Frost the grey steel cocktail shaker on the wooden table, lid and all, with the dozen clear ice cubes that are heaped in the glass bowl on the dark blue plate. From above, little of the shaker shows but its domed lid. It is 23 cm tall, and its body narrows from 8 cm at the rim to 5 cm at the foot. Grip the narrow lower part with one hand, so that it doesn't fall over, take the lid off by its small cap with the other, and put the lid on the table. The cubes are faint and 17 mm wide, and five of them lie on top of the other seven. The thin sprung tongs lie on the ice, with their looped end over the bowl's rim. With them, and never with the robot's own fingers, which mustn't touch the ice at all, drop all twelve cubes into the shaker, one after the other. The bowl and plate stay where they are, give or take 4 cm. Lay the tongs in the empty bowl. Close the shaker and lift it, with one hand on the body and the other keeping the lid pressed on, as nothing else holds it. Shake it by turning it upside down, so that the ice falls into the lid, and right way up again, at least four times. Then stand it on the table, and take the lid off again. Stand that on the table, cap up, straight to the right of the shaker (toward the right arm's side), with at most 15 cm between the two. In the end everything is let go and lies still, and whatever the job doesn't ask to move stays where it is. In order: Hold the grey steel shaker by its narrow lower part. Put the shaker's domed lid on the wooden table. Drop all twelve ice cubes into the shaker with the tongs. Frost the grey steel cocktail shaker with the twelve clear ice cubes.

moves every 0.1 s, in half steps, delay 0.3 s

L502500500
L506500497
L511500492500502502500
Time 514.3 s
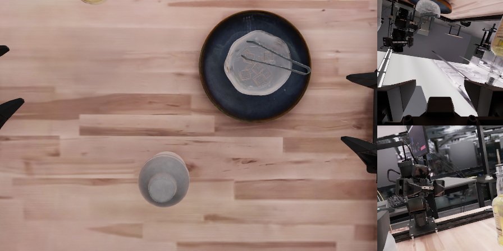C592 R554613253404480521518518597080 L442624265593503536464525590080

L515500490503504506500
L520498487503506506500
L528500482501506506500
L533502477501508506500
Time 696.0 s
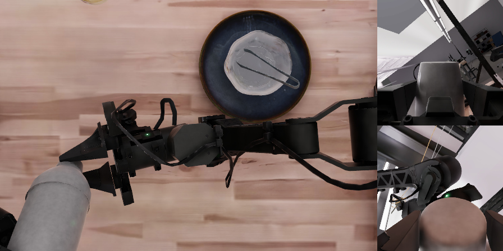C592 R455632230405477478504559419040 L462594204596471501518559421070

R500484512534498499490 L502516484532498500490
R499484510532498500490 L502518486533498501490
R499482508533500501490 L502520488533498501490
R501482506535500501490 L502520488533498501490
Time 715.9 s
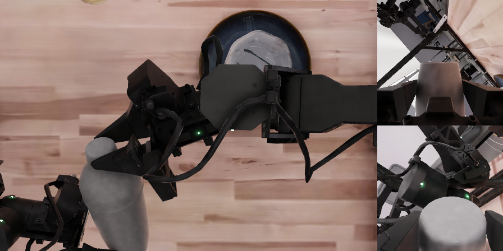C592 R473609238407516467490576564040 L482638203598509482505576565070

R510514488514498498490 L511506509514498498490
R514512486518498497490 L514510512516498500490
R516514486524498499490 L517514518520498501490
R511512490516498498490 L512504510514498500490
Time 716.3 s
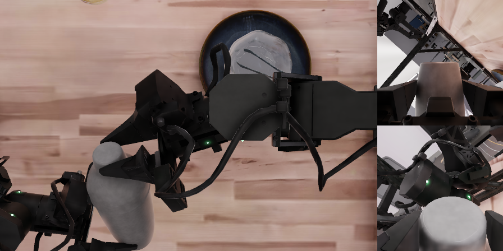C592 R475608237407518468488568572040 L483642205598513484504568574070

R510514488516498498490 L512504510514498500490
R514514488518498497490 L514508514518498499490
R516516484522498499490 L515512518522498499490
R510518488516498498490 L512506510514500498490
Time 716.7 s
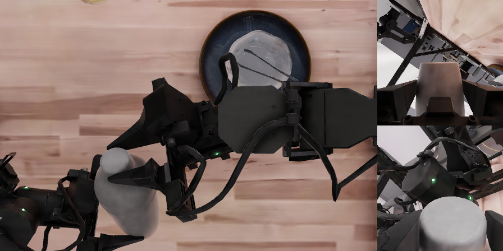C592 R478608235407521469486558580040 L485645207598516486502558582070

R510518488516498498490 L512506510514500500490
R512518488518498497490 L514506512516498500490
R516518484522498499490 L515510518522498501490
R510518488516500498490 L510504513514498500490
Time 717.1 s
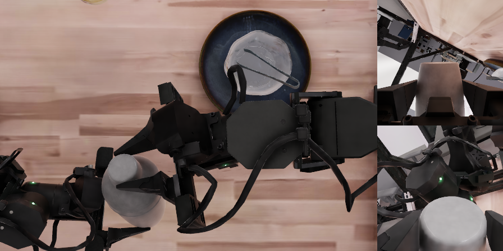C592 R480608233407523472485547587040 L488649211598519489501546589070

R510522488516500498490 L510504511514500498490
R512524488520498497490 L512508514518498499490
R516524484524498499490 L515512520522498501490
R511520490516498498490 L512502510514500498490
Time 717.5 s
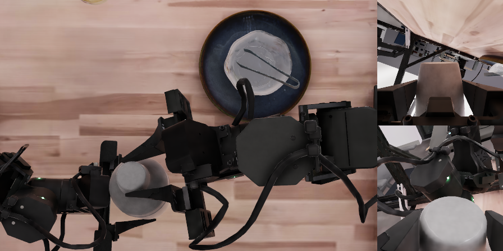C592 R483609230407525474484535592040 L489652214597522493499535594070

R511522490514500496490 L511502509512500498490
R512524486518500497490 L512506514516498500490
R514530484524498499490 L513512518522498501490
R509524491516498498490 L510504513516498498490
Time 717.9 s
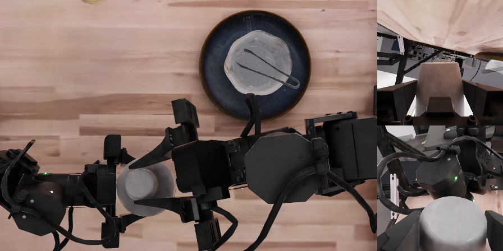C592 R485610228407527476482523596040 L491656217597524496498523597070

R509528491514498496490 L511506509512500498490
R511532490516500498490 L514508510512500498490
R515536490518500497490 L512512512516500500490
R513534490516500498490 L512510510514498498490
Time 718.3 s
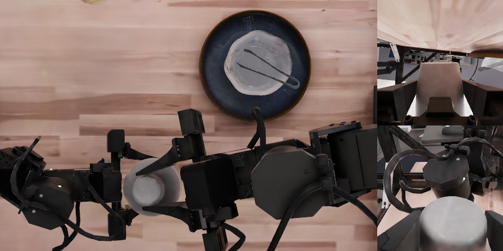C592 R487612226407529478481511597040 L493659220597525500497510599070

R507526495510500497490 L511502505508500497490
R504528497505500495490 L508504501
R502530500 L506508497
R502534502 L506508497
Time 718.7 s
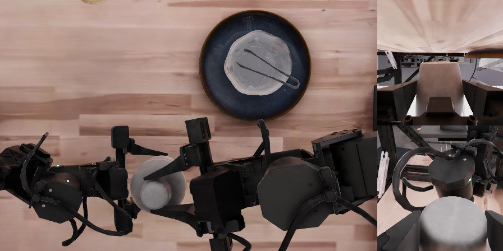C592 R489616224406530481480501598040 L494663223597526503496501600070

R502532500 L504508497
R502530500 L506506497
R502530500 L504506499502500498490
R504528499 L506504497
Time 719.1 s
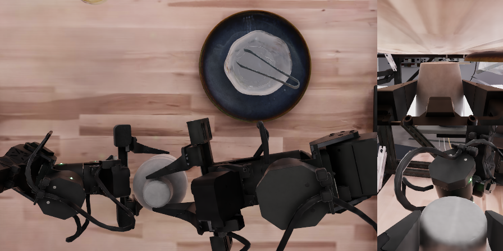C592 R490619224407530482481500598040 L495666223597526503497500600070

R504526499 L506502497
R502524502 L503502495
R502524502 L504500497
R502524500 L506500497
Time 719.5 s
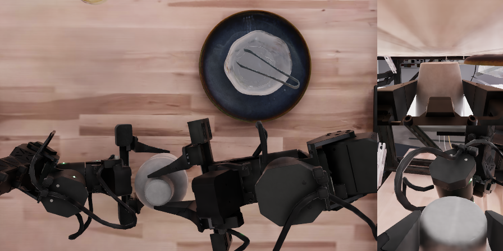C592 R490621224406530482481500598040 L495668224597526504496499600070

R502524500 L506500497
R502524500 L503500495
R502524500 L503498495
R502522500 L505498495
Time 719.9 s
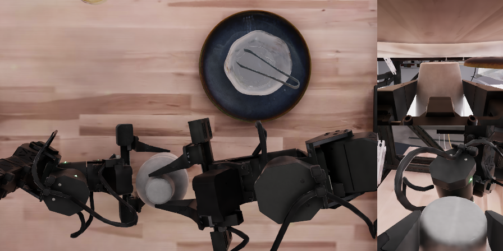C592 R490623224407530482481500598040 L495670224597526504496499600070

R502524500 L506498497
R502524500 L506498497
R502524500 L504500497
R502524500 L506498497
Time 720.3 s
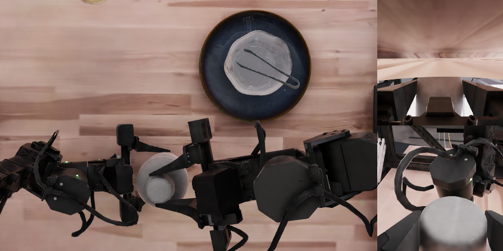C592 R490625224407530482481500598040 L495671224597526504496499600070

R502522500 L506496497
R504520499 L503496495
R504520499 L504496497
R502520502 L504496497
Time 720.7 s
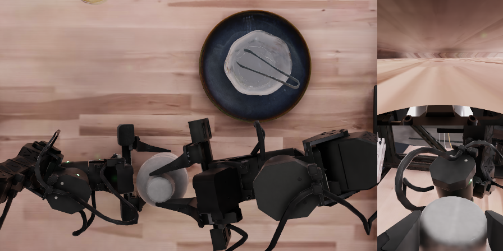C592 R490625224406530482481500598040 L495672223597525504496499600070

R502520502 L504496497
R502520502 L502496498
R502516500 L502496498
R502512500 L502496498
R502512500 L502498498
R502512502
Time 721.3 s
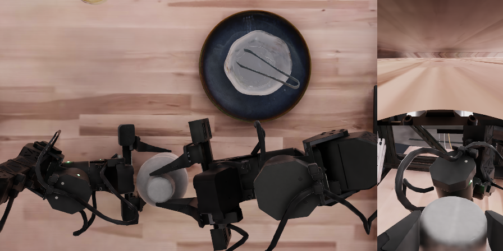C592 R490626224406529481480500598040 L496672223597525504496499600070

R500512502
R502512500
R502512500
R502510500
R500508500
R500510500
R500510500
R500508502
R502508502
R502510500
R500498500
R502486500
R502478500
R502472500
R500466500
R500460500
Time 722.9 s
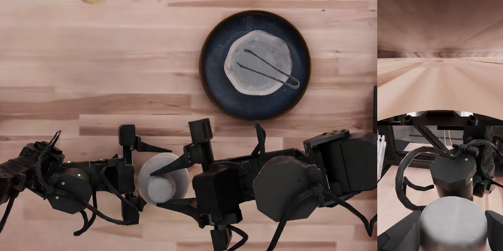C592 R490625224407532482480500598040 L496672223597525504496499600070

R500462500
R500470500
R500482500
R500490500
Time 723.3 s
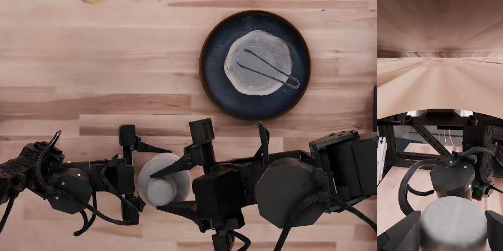C592 R491621224408533482480500598040 L496672223597524503497500600070

R498492500
R498492500
R498492500
R500492500
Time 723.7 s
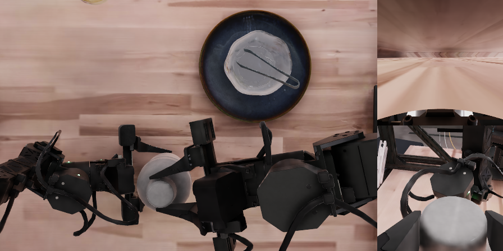C592 R491618224408533482480500598040 L496672223597524503497500600070

R500494498
hold
hold
hold
hold
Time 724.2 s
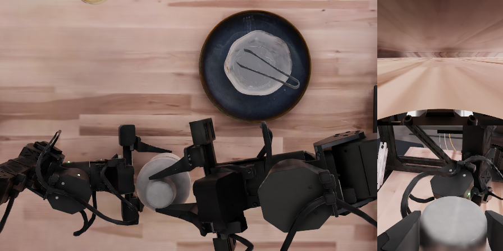C592 R491618224407533482480500598040 L496672223597524503497500600070

R514498500500498502490
R548498497500496502490
R590500495500492502490
R617506496502490502490
R619518497502490502490
R601524500500492502490
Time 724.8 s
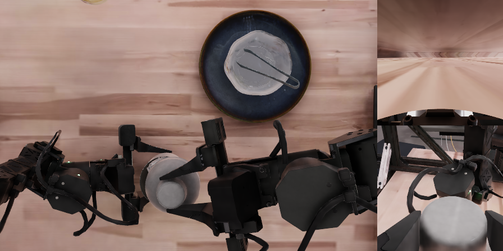C592 R497617223407531480479500598040 L496672223597524503497500600070

R567520501
R528510500
R506504499
hold
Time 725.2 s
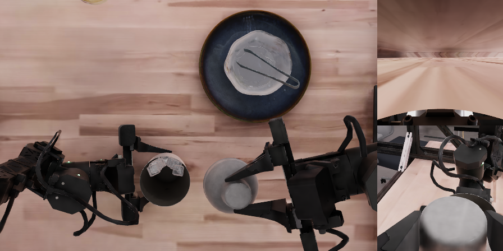C592 R517619223408530474473498596040 L496672223597524503497500600070

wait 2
R498506500
R492516499
R485534496
R481550495
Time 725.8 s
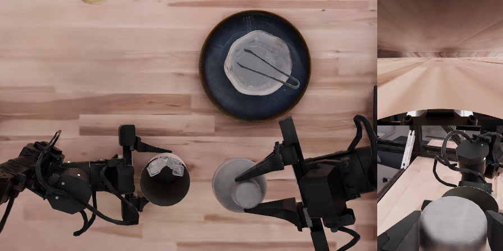C592 R520620223408530474472498596040 L496672223597524503497500600070

R479560493
R481570495
R487578496
R496580499
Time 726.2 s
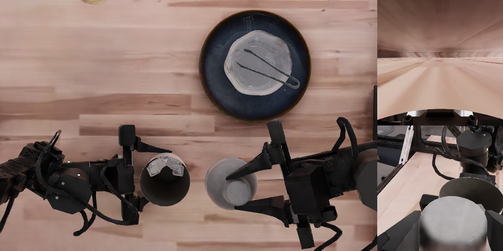C592 R517627222408530474472498596040 L496672223597524503497500600070

R504576499
R510572503
R515564504
R517554506
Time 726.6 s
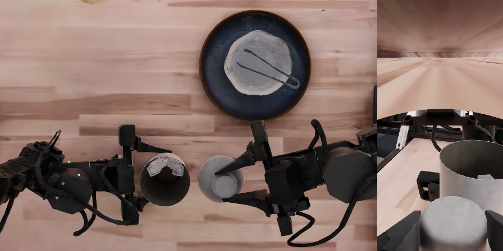C592 R516642221408530474472498596040 L496672223597524503497500600070

R517542506
R515532504
R510518503
R504508501
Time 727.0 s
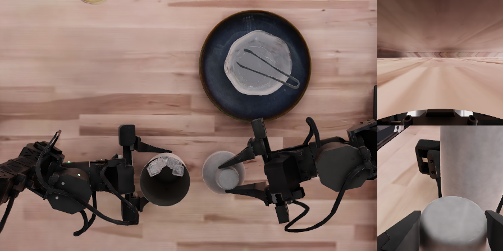C592 R519654222408530474472498596040 L496672223597524503497500600070

hold
hold
hold
hold
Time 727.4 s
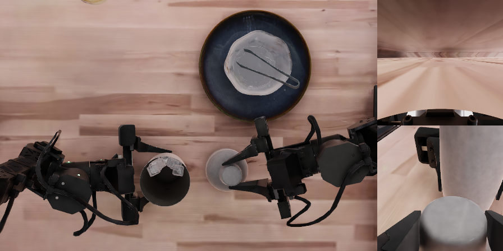C592 R520657223408530474472498596040 L496672223597524503497500600070

R500506500 L500498500500498500514
R500508498 L500500500500498500511
R500508500 L500500500500500500509
R500510500
R500510500
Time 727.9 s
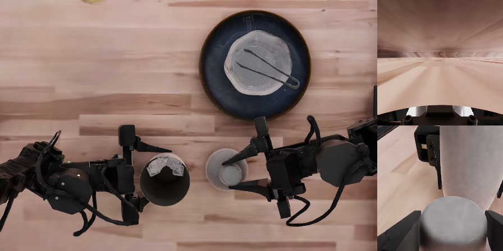C592 R520658223408530474472498596040 L496672223597524504496500600075

R502508502
R502508502
R500508500
R500508500
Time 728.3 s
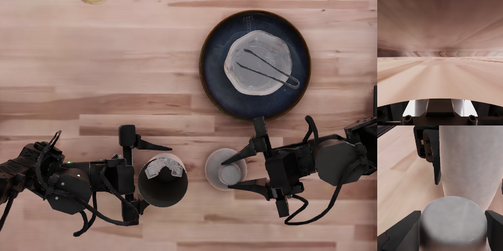C592 R520660223408530474472498596040 L496672223597524504496500600079

R500508500
R500508500498498498490
R500508500
R500508500
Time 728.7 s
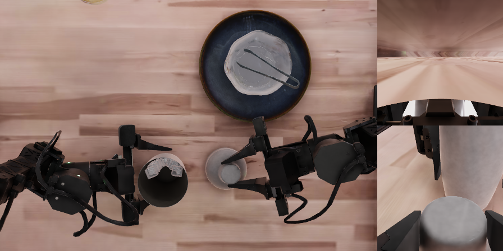C592 R520661223408530474472498596040 L496672223597524504496500600079

R500508500
R500504500
hold
hold
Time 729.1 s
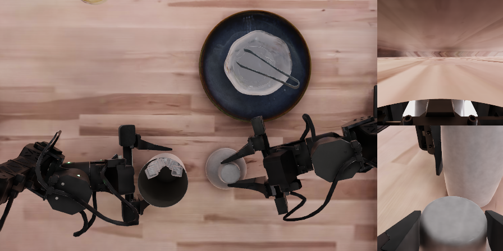C592 R520663223409530473471500596040 L496672223597524504496500600079

hold
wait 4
R500500500500500500540 L488500500
R500502500500500500540 L476500499
R500500500500500500532 L469500498
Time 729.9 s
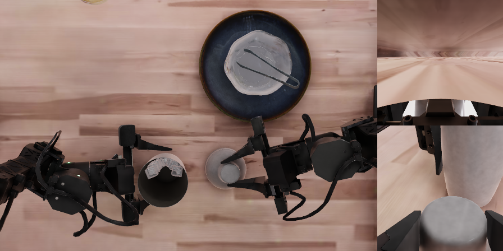C592 R520663223409530473471500596040 L496672223597524504496500600079

R500500500500500500512 L469498498
L471498498
L472500500
L474500500
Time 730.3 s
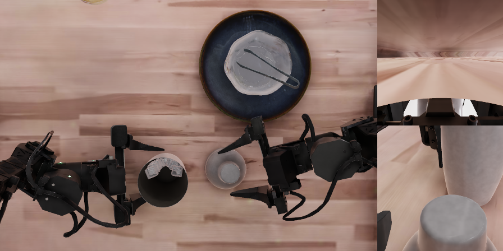C592 R520663223409530473471500596079 L491671223597524504497499600079

L486500500
R500492500 L488496500
R500484500 L486494500
R500484500 L484494500
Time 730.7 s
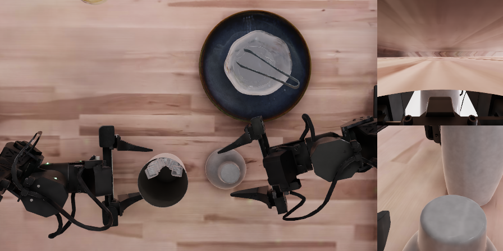C592 R520663223409530473471500596079 L486671223597524503497499600079

R500484500 L488492500
R498484500 L488494500
R498484500 L488496500
R498486498 L488496500
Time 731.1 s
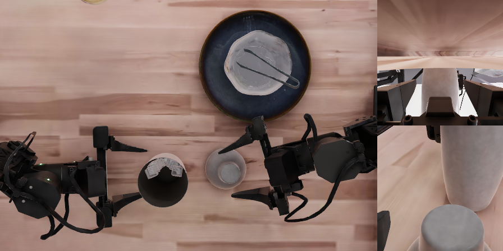C592 R521661223409530473471500596079 L484670223597524504497499600079

R500488500 L490494499
R500488498 L492496501
R500490498 L492496499
R498490500 L492498499
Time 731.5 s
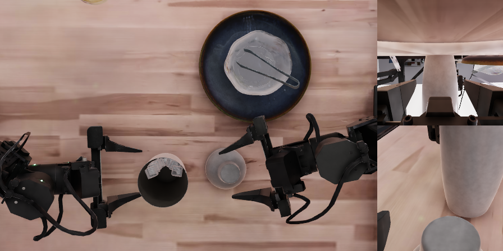C592 R520658223409530473471500596079 L481669223597524504497499600079

R500490500 L492498501
R500490498 L494496501
R500492500 L494498501
R498490500 L494496499
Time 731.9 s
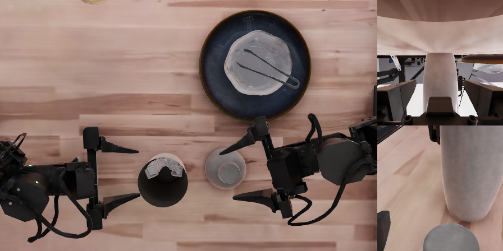C592 R521656223409530473471500596079 L480668222597524503497499600079

R498490500 L494496499
R498490498 L492498499
R500490500 L492498501
R500490498 L494496501
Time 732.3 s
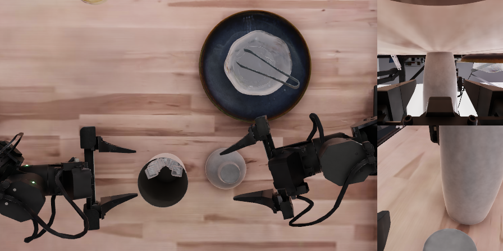C592 R521655223409530473471500596079 L479667222597524504497499600079

R500492498 L496496499
R498494500
hold
hold
